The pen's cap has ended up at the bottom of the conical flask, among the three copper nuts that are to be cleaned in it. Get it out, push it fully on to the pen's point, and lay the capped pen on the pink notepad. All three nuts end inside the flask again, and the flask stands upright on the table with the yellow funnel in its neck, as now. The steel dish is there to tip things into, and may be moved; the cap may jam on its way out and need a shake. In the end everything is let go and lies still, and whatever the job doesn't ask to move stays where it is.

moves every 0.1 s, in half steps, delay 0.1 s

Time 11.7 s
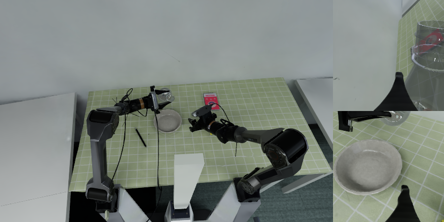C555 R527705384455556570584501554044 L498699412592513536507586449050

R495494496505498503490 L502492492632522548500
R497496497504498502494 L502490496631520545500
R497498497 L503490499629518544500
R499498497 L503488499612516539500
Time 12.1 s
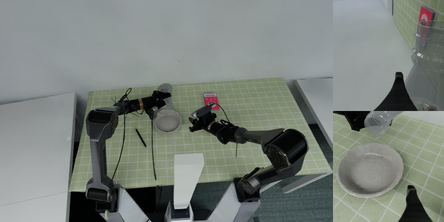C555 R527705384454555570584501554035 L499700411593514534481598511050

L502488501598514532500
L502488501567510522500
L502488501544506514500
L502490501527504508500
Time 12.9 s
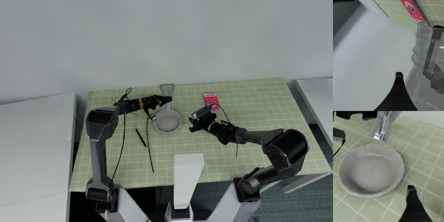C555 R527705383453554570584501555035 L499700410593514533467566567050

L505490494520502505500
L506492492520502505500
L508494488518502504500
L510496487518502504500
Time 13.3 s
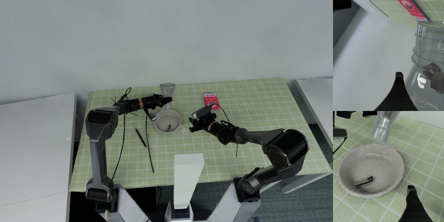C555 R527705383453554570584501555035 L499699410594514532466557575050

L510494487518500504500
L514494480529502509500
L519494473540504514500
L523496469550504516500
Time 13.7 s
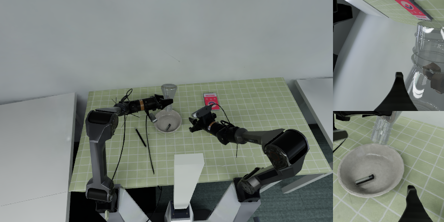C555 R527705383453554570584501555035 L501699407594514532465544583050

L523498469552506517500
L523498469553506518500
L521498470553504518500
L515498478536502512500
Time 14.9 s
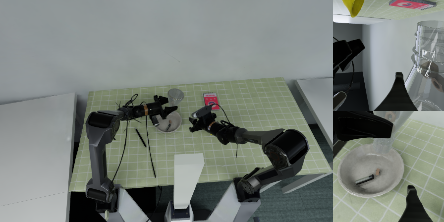C555 R527705383453554570584501555035 L506698400593514533466505594050

hold
hold
L492500512481498493500
L485500522463496485500
L474500543432492475500
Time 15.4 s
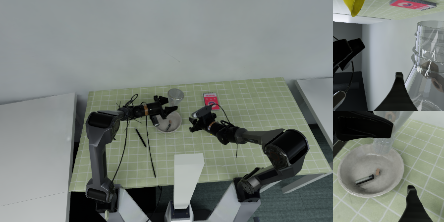C555 R527705383453554570584501555035 L506698401593514533466513593050

L463502556411488468500
L463502551387486459500
L470502541372486452500
L483502523365486449500
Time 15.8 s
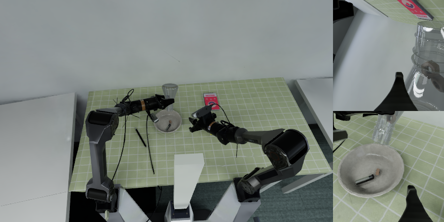C555 R527705383453554570584501555035 L500698409593514534466566567050

L491502509361484447500
L494502504361484447500
L495502502361482447500
R474510514487500494500 L456500524374470444500
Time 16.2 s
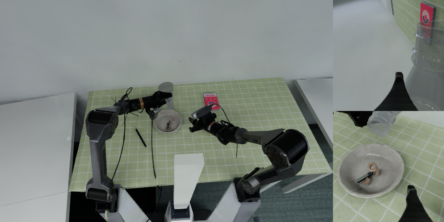C555 R527705383453554570584501555035 L500698410593514534486599498050

R449520529472498489500 L418500544387456444500
R411536545446498475500 L377498560404444445500
R391548549425498461500 L355494565419436447500
R397546527416502448500 L356508559434438452500
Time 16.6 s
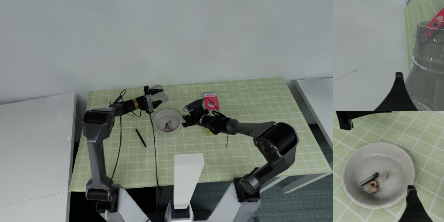C555 R514708391459573554583506555035 L484698418584511553523581446049

R414542500415506441500 L364524547444444454500
R447528476428508445500 L409544531464464468500
R475516464443508452500 L449560516478480481500
R496510472466506469500 L477550507489492490500
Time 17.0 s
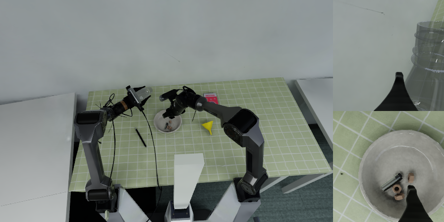C555 R501712391484597520586503551035 L467703424570511570551561439049

R505506485483504484500 L491530500496498494500
R505504494494502493500 L496510498
hold
L498504499
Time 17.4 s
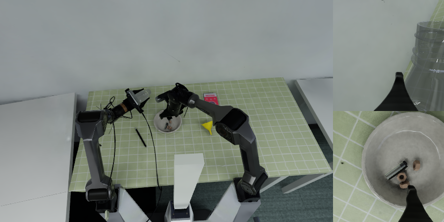C555 R501713389491599514587501550035 L466706424570511571552559439049

L498506499
L498506499
hold
hold
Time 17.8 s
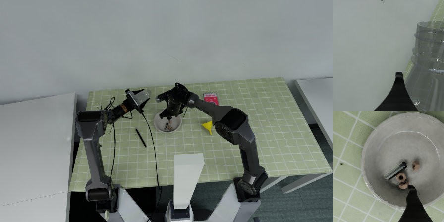C555 R501713389491599513587501550035 L467706424570511570553558438049

hold
hold
hold
hold
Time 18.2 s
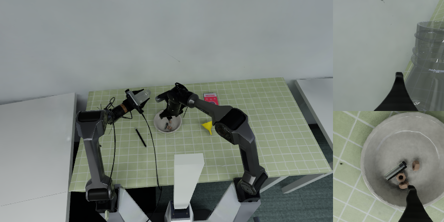C555 R501713389492599513587501550035 L466706424570511570553558438049

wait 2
R496528509500506500495
R492554516499512497495
R492576518499512497490
R488582521502510501490
R488564516503506503494
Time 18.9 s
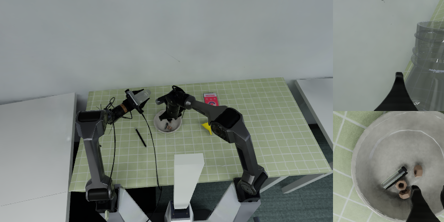C555 R500723391495599512589499545022 L466706424570511570553558438049

R493550510
R496530505
R497516501
R500508500502500501495
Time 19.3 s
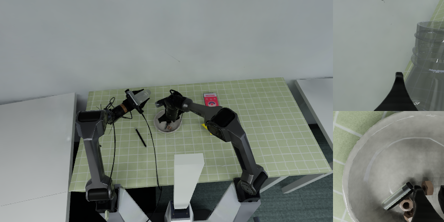C555 R499729392494599512590500544021 L466706424570511570553558438049

R500504500502500501495
R500504500502500501491
R500506500502500501492
R500504500502500501494
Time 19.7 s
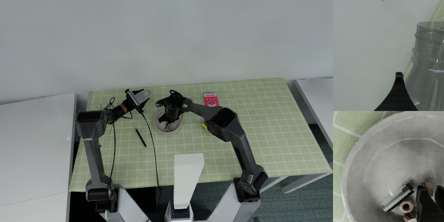C555 R499730392494599513590499543009 L466706424570511570553558438049

R500502500500500500495
R501500498500500500495
R501500498500500500495
R501500498500498500495
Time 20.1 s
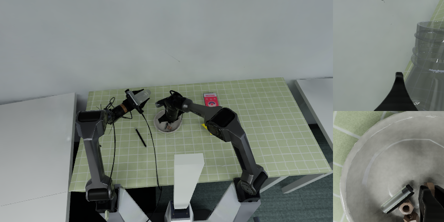C555 R499730392494599514590500543007 L466706424570511570553558438049

R503500499500500500505
hold
hold
hold
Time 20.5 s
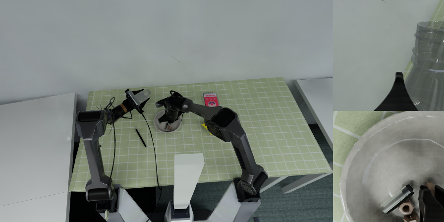C555 R499730392494599514590500543007 L466706424570511570553558438049

R501472498
R501442498
R502400496
R500364496501498503500
R472356518515488516500
R445362538528478526500
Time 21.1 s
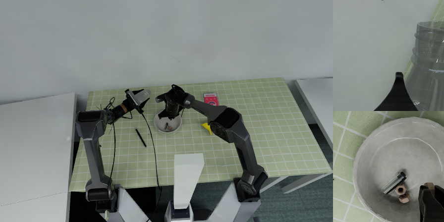C555 R500713392493599515590499544007 L466706424570511570553558438049

R417378561542468537500
R400386573551464543500
R397384576557464544500
R402378574558466542500
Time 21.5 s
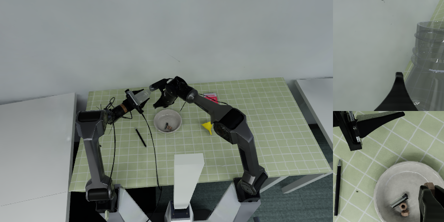C555 R489699401474591531582503558007 L466706424570511570553558438049

R417408561547476533500
R431438550535482525500
R446484537521490516500
R453518529511494510500
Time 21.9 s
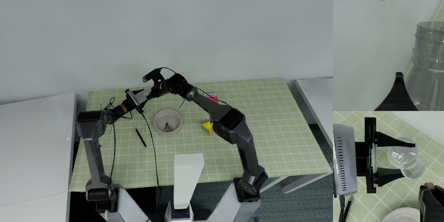C555 R477688411455576547573500569007 L466706424570511570553558438049

R467516520506498505500
R477500511505498504500
R483482508504500506500
R488476508506500507500
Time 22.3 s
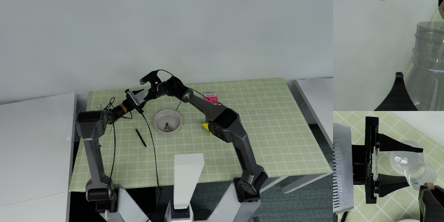C555 R474693413455576547572500569007 L466706424570511570553558438049

R490480507504500506500
R491484505
R491484505
R494490504
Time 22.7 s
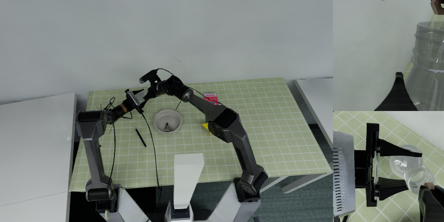C555 R473691414454574548572500569007 L466706424570511570553558438049

R496494500
hold
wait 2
R491506500
R484512501
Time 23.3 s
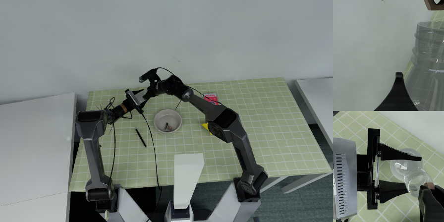C555 R472690414453574549572500569007 L466706424570511570553558438049

R487510500
R494506499
R500500500500500500514
R502498501500500500510
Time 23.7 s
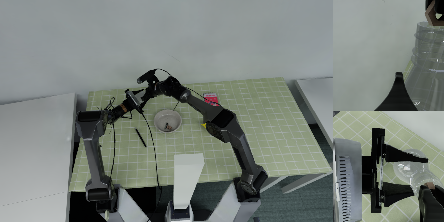C555 R470692414453574548572501570012 L466706424570511570553558438049

hold
hold
hold
hold
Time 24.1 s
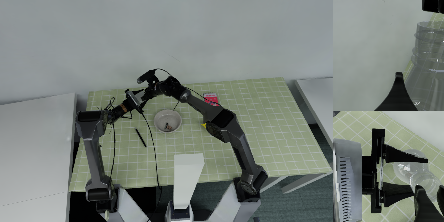C555 R470692414453574548572501570017 L466707424570511570553558438049

R516480485496504500500
R529460470493508501500
R544498448467532505500
R553544434442556506500
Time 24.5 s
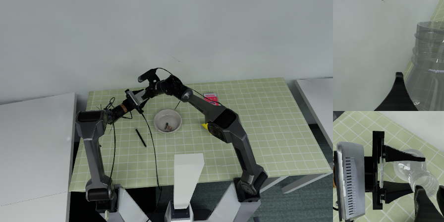C555 R472688412453574548574504567017 L466707424570511570553558438049

R562590418423580504507
R573610408414594500507
R581602401418604495508
R586590399423610491505
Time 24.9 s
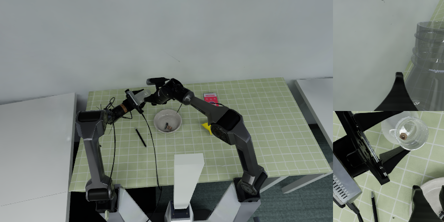C555 R482701398470590530595527514026 L466707424570511570553558438049

R584572404436606486506
R581560410445598481500
R567542423458578481500
R558530436469562481500
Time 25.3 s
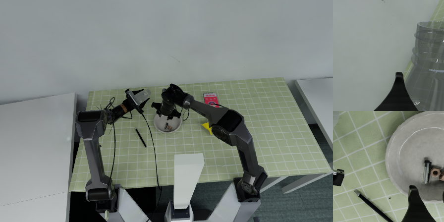C555 R493711384489599512587516454031 L466707424570511570553558438049

R538518456482536487500
R526510472489518490500
R517506482493506492500
R516504485494502493500
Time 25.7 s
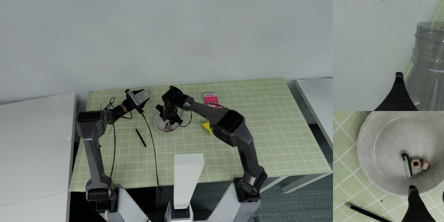C555 R496713381493599508579510440031 L466707424570511570553558438049

R515504487494502493500
R513504486494500493500
R512504488496500494500
R508502493
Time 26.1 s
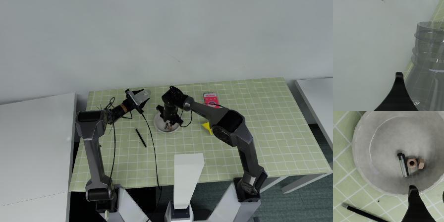C555 R497713380495600506579508440031 L466707424570511570553558438049

R506502496
hold
hold
hold
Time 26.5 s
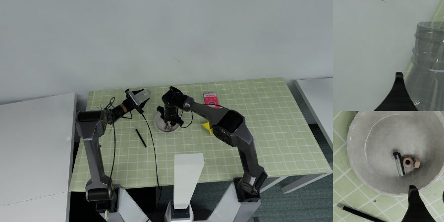C555 R498713379496600505579506440031 L466707424570511570553558438049

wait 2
R503526508498510499495
R504552515497520501495
R502576519497518501490
R500590520497514501491
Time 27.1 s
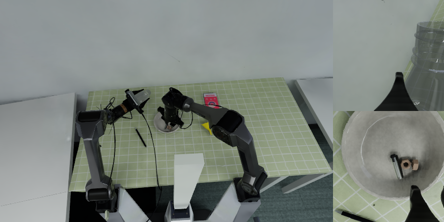C555 R499718379497600504576505435023 L466707424570511570553558438049

R497576516499508502495
R495558511
R496534509
R496520509
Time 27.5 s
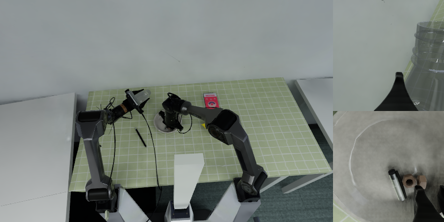C555 R499727380498600504574504433019 L466707424570511570553558438049

R497514507501502503495
R497512507500502500495
R497512507500502500492
R499510506500502500493
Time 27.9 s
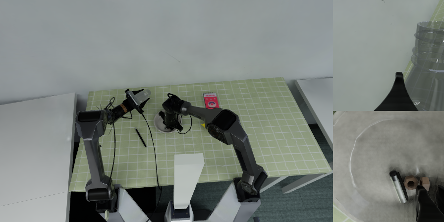C555 R498728380497600504574505433011 L466707424570511570553558438049

R499510506500502500494
R501510503500502500495
R501510503500500500495
R502510501
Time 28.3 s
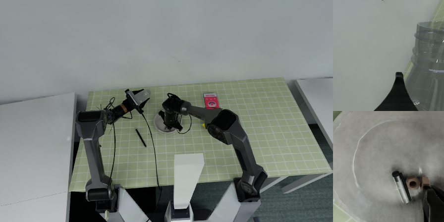C555 R498728381497600505573506432000 L466707424570511570553558438049

R502510501
R502510501
R502508501
R503508499
R503508499
R503508499
R503508499
R503508499
R503508499
R503508499
R503498499498500499512
R500486500498500499512
R499486506498500499521
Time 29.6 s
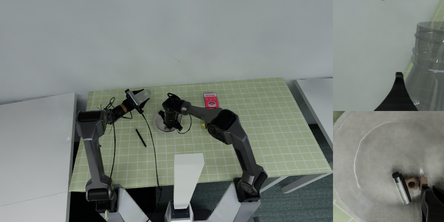C555 R498728382496600505573506432010 L466707424570511570553558438049

R498486510498500499514
R499490506498500499507
R499492502
R499498497
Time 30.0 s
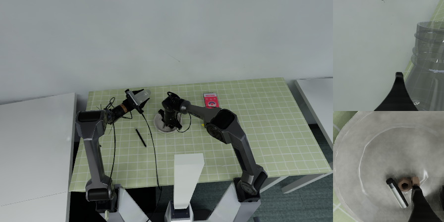C555 R498728383497600505572506431024 L466707424570511570553558438049

R499504497
R499506497
R500508496
R500508496
R500506496
R502506496498498499495
R502506496498498499495
R503508495498498499490
R503506493496498498490
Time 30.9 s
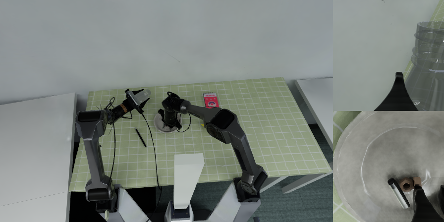C555 R497728384496600506572507431016 L466707424570511570553558438049

R506508492497498497492
R507508490495498496494
R508508488495500496495
R510508487495500496495
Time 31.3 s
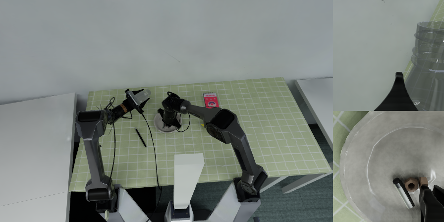C555 R496728385494600507573509432004 L466707424570511570553558438049

R510508487494500495500
R510508487494500495500
R510508487494500495500
R510508487494500495500
R510508487494500495505
R510508487494500495500
R510508487494500495500
R510508487494500495500
R510508487494500495500
R510508487494500495500
R510508487494500495500
R510508487494500495500
R506482492494500495500
R503456497494500495500
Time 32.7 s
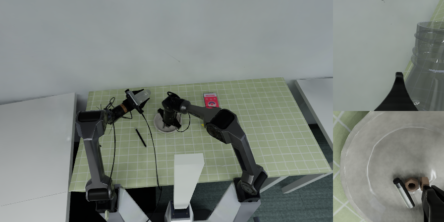C555 R496728385495600507573509432000 L466707424570511570553558438049

R501438503495500496529
R495422511498500499529
R492432512501498503517
R495452506
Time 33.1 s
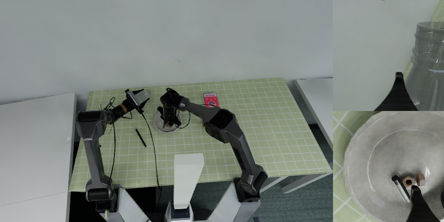C555 R497722386498600504573504432028 L466707424570511570553558438049

R496468500
R494472499
R494470499
R494470499504500506500
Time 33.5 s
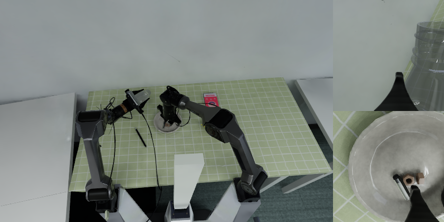C555 R497721386499600503573503432028 L466707424570511570553558438049

R494472499
R496478500
R497486501
R498494499
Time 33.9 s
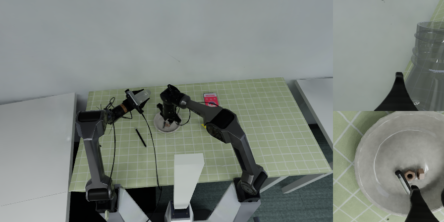C555 R496718386497600504573505432028 L466707424570511570553558438049

hold
hold
hold
hold
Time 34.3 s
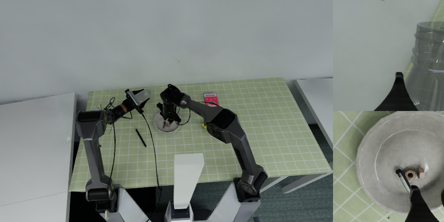C555 R496718386497600505573506432028 L466707424570511570553558438049

hold
R503516499500486500500
R506530496502472501500
R503550497502474501500
R498562504504484502500
R497556507504494502500
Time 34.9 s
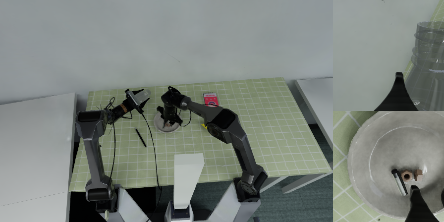C555 R497723385496600504581506441028 L466707424570511570553558438049

R498550508
R500536504
R501524503
R503518503500500500495
